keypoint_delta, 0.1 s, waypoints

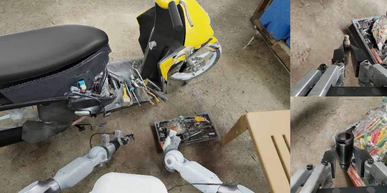R 151 1269 438, -7 68 73, 94 28 -17, 28. L -59 1299 426, 59 56 58, 79 -53 -29, 11. Camera 1434, 2 88 48, 100 -2 0

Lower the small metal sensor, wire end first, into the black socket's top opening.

R485518494506494503454477519 L499508490497493509516479506
